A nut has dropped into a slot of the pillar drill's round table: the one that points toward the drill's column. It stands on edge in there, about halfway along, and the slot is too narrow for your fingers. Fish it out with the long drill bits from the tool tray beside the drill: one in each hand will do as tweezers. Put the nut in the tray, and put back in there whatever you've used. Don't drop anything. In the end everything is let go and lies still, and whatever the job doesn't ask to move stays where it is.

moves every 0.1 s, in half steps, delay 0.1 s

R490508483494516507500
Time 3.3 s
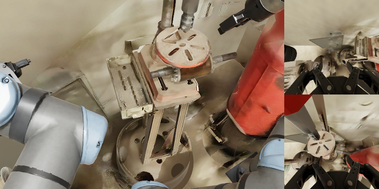C554 R570627411472587541585502553087 L434629325475588539583499556088

R480516468489530511500
R461532438478558521489
R446544415471580530489
R434556393463600536480
R428562383460610541480
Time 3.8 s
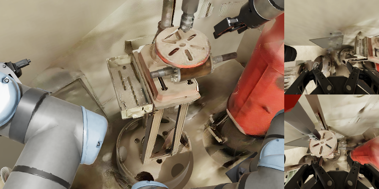C554 R566630404473588540593513534084 L434629325475588539583499556088

R441552403466592534487
R432558399465602536484
R424564392463612538489
R408572394461622537486
R393582396458632538486
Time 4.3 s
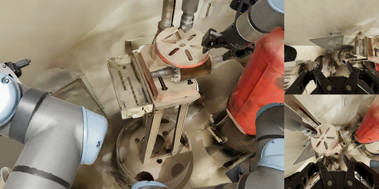C554 R556638390476590536593532483065 L434629325475588539583499556088

R377592404459642537484
R360604412458650534487
R342614426459658528486
R328622439458664524488
R318630455457666520487
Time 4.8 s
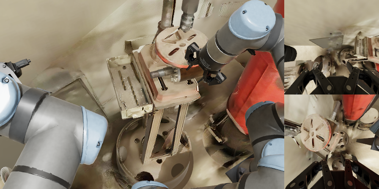C554 R540649378483593532559536428048 L434629325475588539583499556088

R309634469459666514489
R313634495461664508488
R319634517460658504490
R336630553462650496489
R349626583461644490491
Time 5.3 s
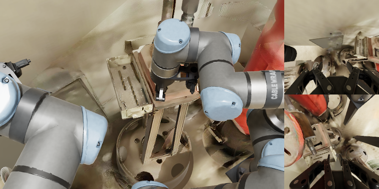C554 R514668375498598519482518403035 L434629325475588539583499556088

R372618621463632482492
R391610649463622475493
R411604667464610474494
R423602676462600471495
R439596664466586474495
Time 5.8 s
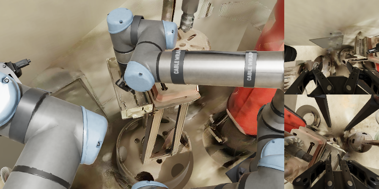C554 R495685392513599495425507434026 L434629325475588539583499556088

R449592650469574475500
R462594631472558480500
R471598614476546483500
R481594594479534486500
R487590577482526489500
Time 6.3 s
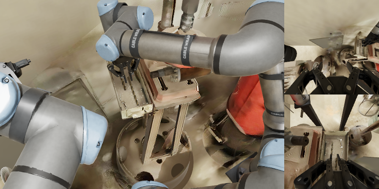C554 R487699414519594473407509464021 L434629325475588539583499556088

R492566554488518492500
R495544534491512495500
R497524518495506496500
R498512508
R499506504
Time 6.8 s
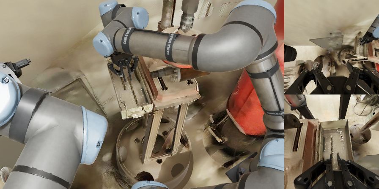C554 R486708422520592466405510472021 L434629325475588539583499556088

hold
hold
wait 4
R505510495
R511520491
R516532486501498498500
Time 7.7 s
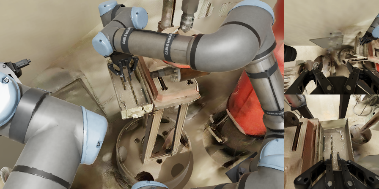C554 R486709422521591465404511472021 L434629325475588539583499556088

R519538482
R519540482
R517540482503498497500
R515536483
R512534485
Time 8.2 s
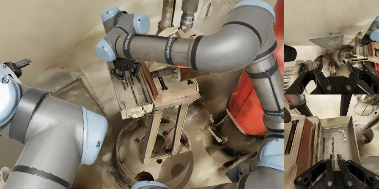C554 R488715420522591465405512472021 L434629325475588539583499556088

R509528488
R507522489
R504516493
R504512495
R504508495
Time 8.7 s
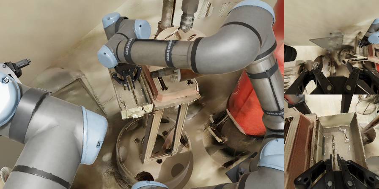C554 R490719418522591466405513472021 L434629325475588539583499556088

R503506497
R501504496
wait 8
R501500498
hold
hold
R501500498498498499478
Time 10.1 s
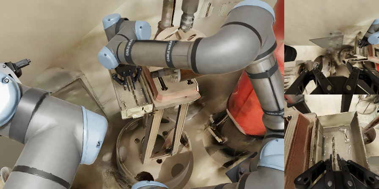C554 R490720418522591466405513472021 L434629325475588539583499556088

R501500498498498499478
R501500498498498499478
hold
R501500498500500500489
R500500500500500500491
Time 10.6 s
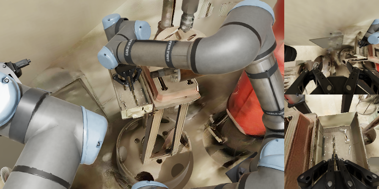C554 R490720418523591466405513471009 L434629325475588539583499556088

R500500500500500500491
R500500500500500500491
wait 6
R497484503 L502504509501494498500
R494470509 L504508518499488498500
R489448509499502502491 L505520541498470493495
R487430509 L510532561497456489495
R485408502 L516546593496432484487
R485390494501502504491 L521558620497414481487
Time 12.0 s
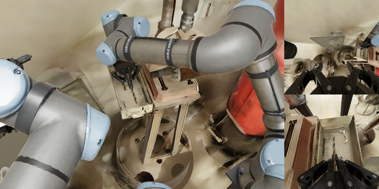C554 R489715418523591465405513471009 L435630329474589536577497564085

R492384469508494508491 L525570644496398478484
R499382444513488512491 L529574659496388476485
R517390405524472517491 L531578670496380476484
R536400373534458522491 L534582679495374474485
R553406351540444527491 L538588687495368474484
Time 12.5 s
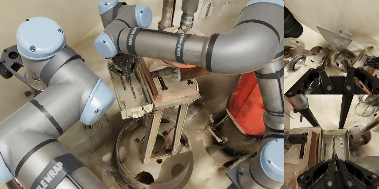C554 R488698412520594471406510467009 L438640348471594520537492592068

R567410336544434530491 L541592691493366473485
R579412333545424531491 L547596695493362473485
R587412333545418531491 L552600697493362473486
R599406349544408529491 L559604696494360476486
R609400364543400526491 L564608693494360478487
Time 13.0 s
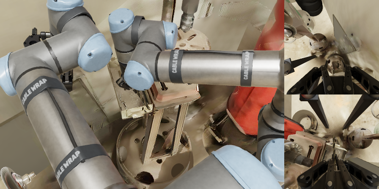C554 R498684388510599498422507438009 L443652374479598501474494596049

R619396391540392521491 L572610692495362480488
R623394413539388515491 L580612687495364482488
R626394439539384510491 L586614681493368486490
R630394457538384506491 L591614676495372488491
R630394471539382502491 L595618669494376490491
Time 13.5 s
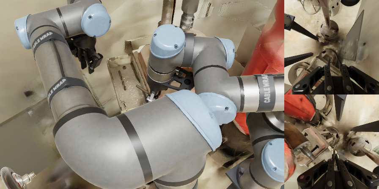C554 R515668372494598521465517408009 L453668402494599488417501556034

R632394478539382500491 L598620665494380492492
R625400484537388500491 L599630655494386492493
R618406486534396499491 L599640647494392492493
R598422489529412500491 L592648618494410492500
R581436493523428498491 L584654593495428495500
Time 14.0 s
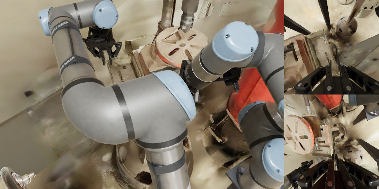C554 R534652368477593530522535409009 L467687426507599485400506497024

R555458496517452498491 L569638566497448495500
R535476499511470499491 L556620546497464495500
R519486499506484500491 L538584529499478498500
R510492501502492501491 L525556515499486498500
R504494501 L514532508498492499500
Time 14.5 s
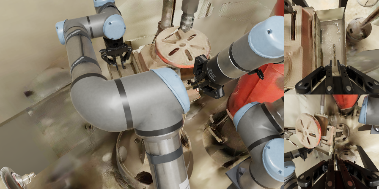C554 R542646367470590532543542420009 L477706436513598486405508470022

R502496501 L509516505
L506510502
L504504501
hold
hold
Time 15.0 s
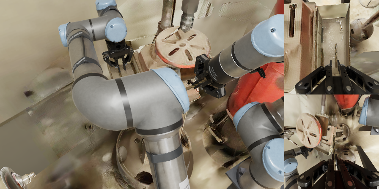C554 R542645367470590531545542421009 L478709437513598486406508468022

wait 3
L499508498498502508500
L497516495496502515500
L496530493492502529500
L494542492488502538500
L494548490487502540500
L494548490488500538500
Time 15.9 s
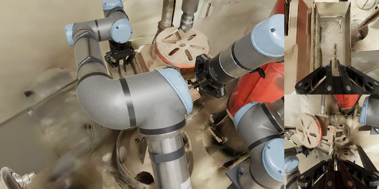C554 R542645367470590531544542421009 L478711437504598483405498468022

L494544490490500528500
L494542490493500519500
L494536490497500510500
L496530493
L495522495
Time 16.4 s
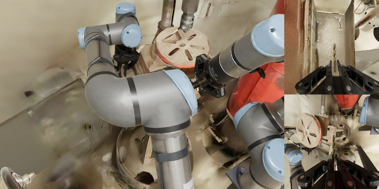C554 R542645367470590531544542421009 L478718435491597478406484469022

L497516495
L497512495
L497510497
L497508497
L497506497
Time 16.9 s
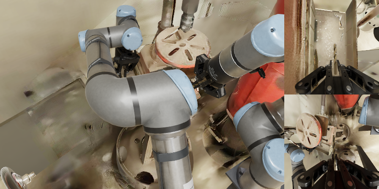C554 R542645367470590531544542421009 L478720435490597479406484469022

L497504497
L497504497
L496502499
L496502499
L496502499
L497502497
R503498503499500502491
R507496506497498503491 L497500497
R511490513494496509491
R516486519489496511491
R523480529485494517491 L497500497498500501478
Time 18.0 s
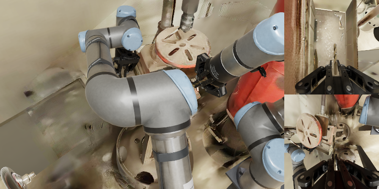C554 R543644368468590530544542421009 L478720435490597479406484469022

R530474535480492521491 L497500497498500501478
R537466545476488527491 L497500497498500501478
R544460551473486532491
R550452559469484537491 L500478506500500500490
R554448567466484541491 L504456509500500500490
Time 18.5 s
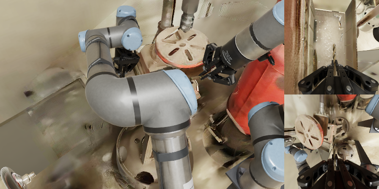C554 R548641373458589518544537418009 L477720435490597478406483469011

R557444571465482544491 L503424511505504497490
R558438576465482546491 L503398511509508496490
R557436580464484548491 L494372498522520487490
R556436586464486548491 L485356486534530480490
R553438593462488548491 L472346467547544473490
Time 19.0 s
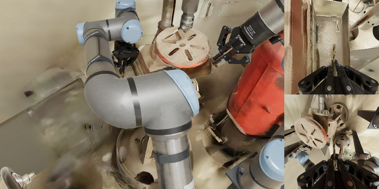C554 R556634383440580496545530416009 L477709436491598481405486472010

R550438599460492547491 L465340453558552468490
R543444609458496547491 L473336453566560464490
R536448618459500545491 L483334456568564463490
R522458624460506539491 L505334468571566461490
R511466629461512535491 L520332479573566462490
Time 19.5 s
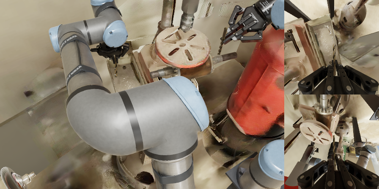C554 R563626397424561477543521413009 L473686430507599510400508497010

R495478631464516527491 L538332490573566460490
R485486633465520524491 L550332499573566460490
R474492626466520518491 L561330506573566460490
R466496617469520514491 L570330511575566460490
R460500601474518512491 L577332513573566460490
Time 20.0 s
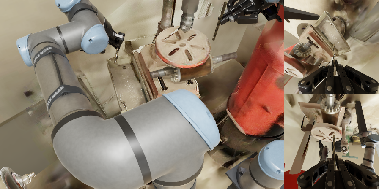C554 R562623416414545474534510406009 L479662429536585537410522537010

R458502586477516510491 L584334512573566460490
R452504570481512507491 L596340514573564460490
R446504556486510507491 L606344514575564460490
R440506538490508506491 L633370513573562460490
R437508524493506504491 L658396514571560461490
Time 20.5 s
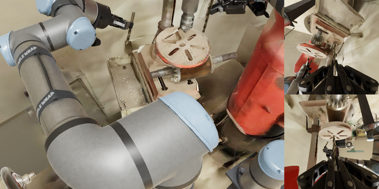C554 R556623428411538476526500404009 L493638431567558546434519573010

R434512513495504503491 L669432513559552466490
R432514506 L673460512552544470490
R433514503 L660482512537532479490
R434514499 L645498515527522485490
R442512499 L624510515517514490490
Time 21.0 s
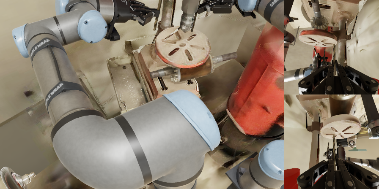C554 R546625431410536477524499403009 L517628433586533539458504591010

R451510497 L605516516510508494490
R467508499 L575514512505504495490
R480506499 L550510507
R488504499 L528504503
R494502500 L514502502
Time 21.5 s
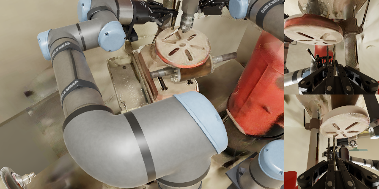C554 R539626430409536477524499403009 L531630435589528537462500592010

L508500500
L504498499
hold
hold
hold
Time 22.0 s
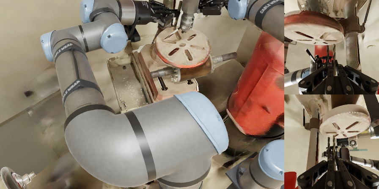C554 R539626430409536477524498403009 L532631435589527537462500593010

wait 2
R496504501 L500502506502500499490
R493508502 L503506513504500495490
R490510499 L505510514505500491490
R489512495 L505514514503500488490
R489512493 L504516509504500486490
R489514493 L502518507503500488490
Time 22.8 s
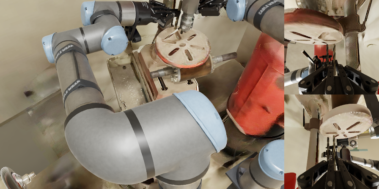C554 R538627430409536477524498403009 L533631436590523537462499593010

R493514494 L501518504503500490490
R495516496 L499520504502500492490
R497516497 L498520501502500494490
R499518498 L496520501
R501518498 L495522503
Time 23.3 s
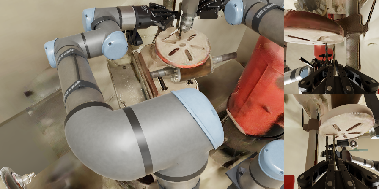C554 R537629430409536477524498403009 L533633437591518537462500593010

R500520500 L495524503
R500522500 L495526503
R500524500 L496526505
R500524500 L497528503
R500524500 L497528503
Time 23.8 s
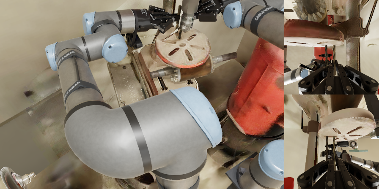C554 R537632429409536477524498403009 L533636437591518537462500593010

R500524500 L497526503
R500522500 L498524501
R500518500 L498520501
R500514500 L498518501
R500510500 L498514501
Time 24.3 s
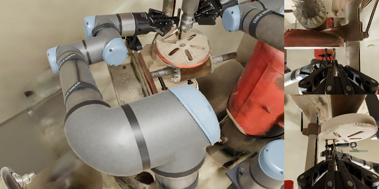C554 R537635430409536477524498403009 L533639437591518537462500593010

R500506500 L498510501
L498506501
L498506501499500498490
R500502500504500501491 L498504501495500496490
R500500500506500502491 L498504501493500496490
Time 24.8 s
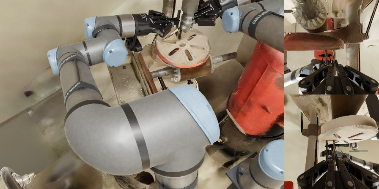C554 R537636430409536477524498403009 L533640437591517537462500593010

R500500500510500503491 L498502501491500495490
R500500500512500503491 L498498501490500497490
R500498500512500503491 L499496502490500497490
R500498500512500503491 L500498500490500497490
R500496500510500503491 L500498500492500498490
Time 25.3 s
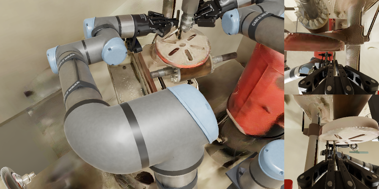C554 R536637430409535478524503403009 L533641437592517536462505592010

R500496500506500502491 L500498500494500498490
R500492500 L500494500
R500488500 L500490500
R500482500 L502484501
R500474500502500501490 L502478501
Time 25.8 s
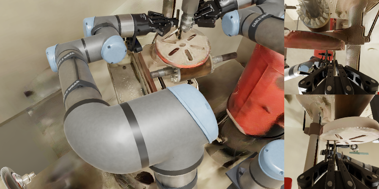C554 R536637430409535479524506403009 L533640437592517536462508592010

R500468500 L502470499
R500464500 L502466499
R500464500 L502462499
R500462500 L502462499
R500464500 L502464499
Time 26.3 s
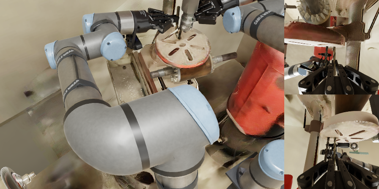C554 R536633430409535479524506403009 L533637437592517536462508592010

R500466500 L501466498
R500470500 L502470499
R500474500 L502474499
R500480500 L502480499
R500486500 L502486499
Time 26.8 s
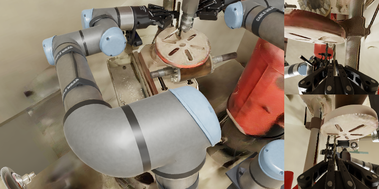C554 R536629429409535479524506403009 L533633437592517536462509592010

R500490500 L502490499
R500492500 L502492499
R500494500 L502494499
R500496500 L502496499
hold
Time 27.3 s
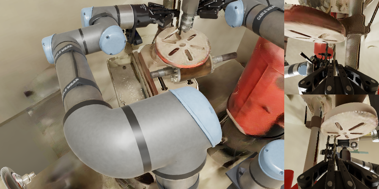C554 R536627429409535480524506403009 L533632437592517536462508592010

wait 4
R498500501501500502490 L498502499498500499490
R495502503 L494502500
R490502506501498504490 L487504503
R485504508 L480504505
R481508509498498506490 L475506508
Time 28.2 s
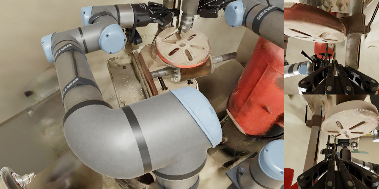C554 R536627430408534480524507403010 L532631437592517536462509592010

R478508513498500506490 L470510511
R476508512498500506490 L470512511
R478510511498500506490 L470514511
R481514509 L475516508
R486514507 L479516507
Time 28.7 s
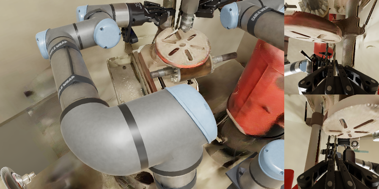C554 R533627431408532479524507403010 L529631439592517536462509592010

R490514506 L484516504
R495512503 L491516504
R498512501 L493514502
R498510501 L496514501
R500510500 L496512501
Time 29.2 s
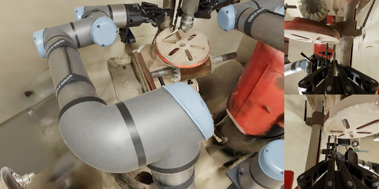C554 R531628432407531479524507403010 L527632439592517536462509592010

R500508500 L498510501
R500508500 L498510501
R500506500 L498508501
R500506500 L498508501
R500506500 L498508499
L498506499
